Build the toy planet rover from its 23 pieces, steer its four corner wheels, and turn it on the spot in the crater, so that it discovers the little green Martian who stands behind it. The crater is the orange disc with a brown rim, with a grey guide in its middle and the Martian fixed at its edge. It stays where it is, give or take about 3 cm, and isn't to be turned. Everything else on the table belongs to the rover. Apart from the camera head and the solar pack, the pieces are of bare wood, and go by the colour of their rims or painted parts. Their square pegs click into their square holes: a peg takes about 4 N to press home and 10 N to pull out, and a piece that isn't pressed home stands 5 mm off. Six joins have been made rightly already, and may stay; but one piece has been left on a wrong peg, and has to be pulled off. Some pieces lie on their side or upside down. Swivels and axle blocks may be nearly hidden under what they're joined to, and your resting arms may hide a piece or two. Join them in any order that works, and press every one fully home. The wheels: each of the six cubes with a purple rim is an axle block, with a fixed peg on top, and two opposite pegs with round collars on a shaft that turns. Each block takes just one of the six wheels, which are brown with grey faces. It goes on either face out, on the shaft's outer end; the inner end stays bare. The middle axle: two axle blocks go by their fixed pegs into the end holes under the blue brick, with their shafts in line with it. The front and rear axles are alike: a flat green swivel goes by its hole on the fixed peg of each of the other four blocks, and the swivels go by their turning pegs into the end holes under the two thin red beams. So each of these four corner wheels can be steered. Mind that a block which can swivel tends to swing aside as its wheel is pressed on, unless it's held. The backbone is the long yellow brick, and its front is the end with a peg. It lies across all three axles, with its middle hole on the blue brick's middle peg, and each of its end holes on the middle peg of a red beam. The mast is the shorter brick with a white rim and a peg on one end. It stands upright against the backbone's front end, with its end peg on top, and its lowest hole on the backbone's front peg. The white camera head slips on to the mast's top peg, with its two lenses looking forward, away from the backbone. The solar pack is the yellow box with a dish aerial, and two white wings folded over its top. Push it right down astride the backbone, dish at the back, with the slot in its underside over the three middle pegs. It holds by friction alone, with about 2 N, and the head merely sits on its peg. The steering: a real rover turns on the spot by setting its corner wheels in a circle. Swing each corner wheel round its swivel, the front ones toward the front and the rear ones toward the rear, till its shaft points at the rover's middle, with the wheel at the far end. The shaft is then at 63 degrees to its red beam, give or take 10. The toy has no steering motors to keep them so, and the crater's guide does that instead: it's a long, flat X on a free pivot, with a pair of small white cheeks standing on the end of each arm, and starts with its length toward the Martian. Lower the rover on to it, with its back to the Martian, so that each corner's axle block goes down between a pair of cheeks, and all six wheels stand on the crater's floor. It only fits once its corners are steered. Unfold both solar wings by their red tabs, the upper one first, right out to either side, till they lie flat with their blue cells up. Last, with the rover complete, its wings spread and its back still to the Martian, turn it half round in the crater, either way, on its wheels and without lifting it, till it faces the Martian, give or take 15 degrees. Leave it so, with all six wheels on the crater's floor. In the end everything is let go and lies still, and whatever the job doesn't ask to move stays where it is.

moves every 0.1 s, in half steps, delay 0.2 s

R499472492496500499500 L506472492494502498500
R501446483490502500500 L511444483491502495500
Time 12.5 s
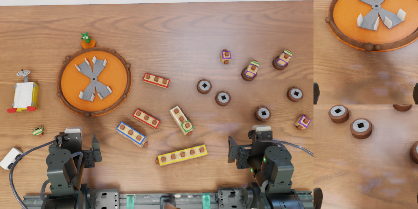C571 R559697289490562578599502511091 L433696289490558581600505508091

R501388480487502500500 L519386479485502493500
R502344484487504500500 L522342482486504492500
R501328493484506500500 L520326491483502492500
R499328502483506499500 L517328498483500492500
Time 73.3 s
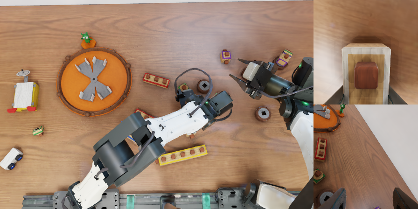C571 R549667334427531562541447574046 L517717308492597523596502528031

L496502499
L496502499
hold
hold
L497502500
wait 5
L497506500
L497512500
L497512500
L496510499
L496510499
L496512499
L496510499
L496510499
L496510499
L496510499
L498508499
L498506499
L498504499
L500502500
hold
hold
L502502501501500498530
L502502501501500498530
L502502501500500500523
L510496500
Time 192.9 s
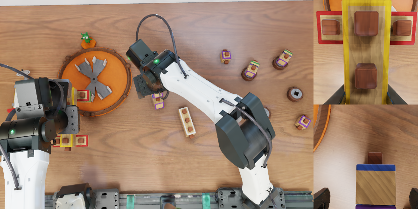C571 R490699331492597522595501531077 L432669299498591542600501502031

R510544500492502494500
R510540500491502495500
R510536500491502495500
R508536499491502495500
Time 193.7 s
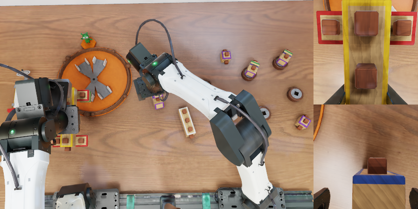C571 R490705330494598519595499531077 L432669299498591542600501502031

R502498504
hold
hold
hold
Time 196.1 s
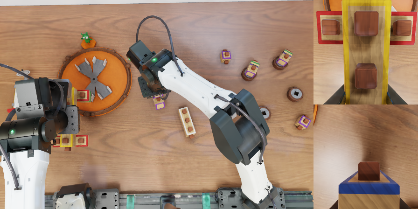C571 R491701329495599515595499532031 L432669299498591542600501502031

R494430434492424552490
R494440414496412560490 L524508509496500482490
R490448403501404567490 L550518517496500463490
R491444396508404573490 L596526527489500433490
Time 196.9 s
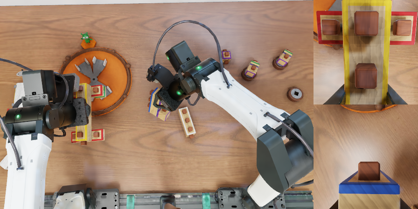C571 R495688311441580493539536585031 L447674305529588537594467505031

R480432425526446561490 L645480487451498382490
R473444448518464542490 L612468484455500398490
R473456463509476527490 L582462483460500415490
R480468471502486517490 L548464484473502440490
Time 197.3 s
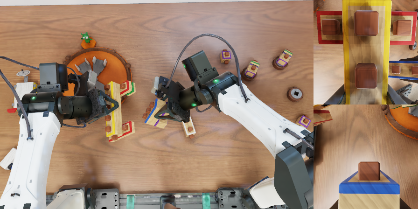C571 R493681303423562485504529596031 L466675306570568523565427519031

R487474474500490513490 L524470486484502459490
R487476477501490511490 L514478488491502473490
R489476479500492510490 L508480496499502482490
R489476479500492510490 L508484499502502484490
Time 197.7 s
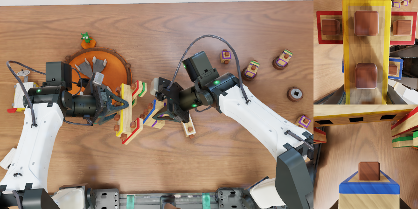C571 R492680303422560484502528596031 L471672305582555516550418529031

R489476479500492510490 L508486499501502486490
R492478481501492508490 L507486498501502486490
R496486486501496506490 L507488498500502487490
R498494493 L507490498500502490490
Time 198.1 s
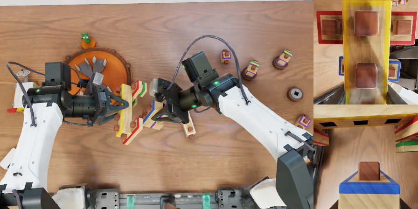C571 R491678301420557482498528596031 L471671305583553516548417528031

R501502496 L504494498501502493490
R501506498 L501496498
R501506498
R501506498
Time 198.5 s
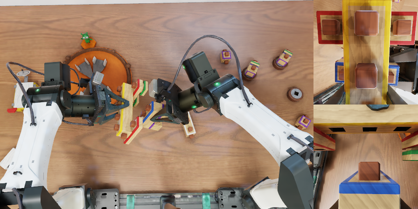C571 R491677300419556481497528596031 L472670305586549516544415527031

R501504498
hold
hold
hold
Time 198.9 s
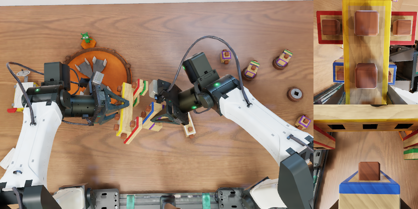C571 R491677300420556481496528596031 L472670305586549515544414527031

R495496503499498502490
R488492506496496502490
R479486507496496502490
R471482510498496503490
R470484512
R473488512
R480492512
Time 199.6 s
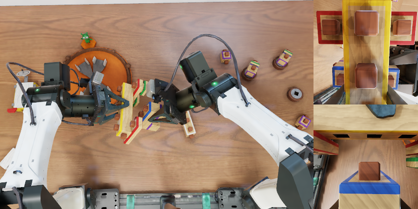C571 R488675300420555479494528596031 L472670305586549515544414527031

R486494514
R489498517
R490498515
R490498515
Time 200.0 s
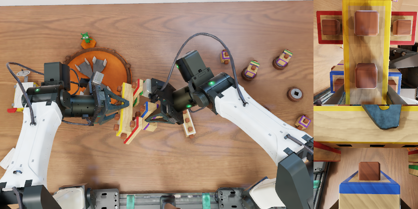C571 R487674299420555478494529596031 L472670305586549515544414527031

R490498515
R494498511
R496500505
hold
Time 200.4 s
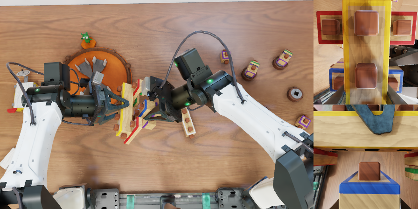C571 R486674301419555478494529596031 L472670305586549515544414527031

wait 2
R497498500
R494496501
R492496501
R490496500
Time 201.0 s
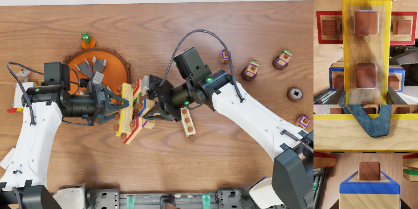C571 R485674302419555478494529595031 L472670305586549515544414527031

R493498499
R496500499
hold
hold
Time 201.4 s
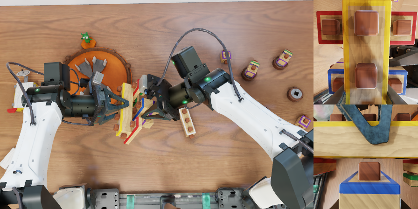C571 R484673302419555478494530595031 L472670305586549515544414527031

hold
R496502499
R494500501
R493500502
R495500503
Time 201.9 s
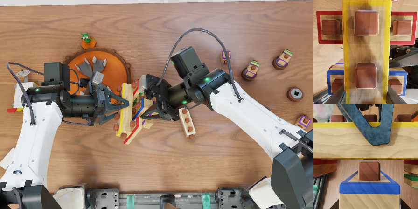C571 R484673301419555478494530595031 L472670305586549515544414527031

R495498503
R495498503
R496498502
R498498503
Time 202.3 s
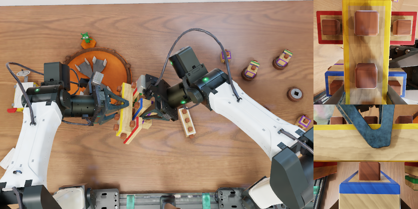C571 R483673301419555477494530595031 L472670305586549516544414527031

hold
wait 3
R497496500500500503490
R493494499 L501500498
R492488497499498504490 L502502497
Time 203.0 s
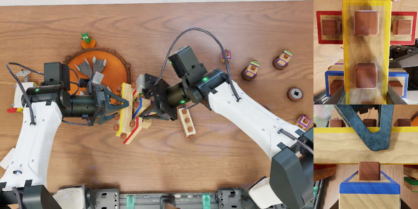C571 R483673302419555478494530595031 L472670305586549516544415527031

R492484494499496507490 L502504497
R489478494501494508490 L505504494496502499490
R486472492500492510490 L506506492
R483466489500492513490 L506506492
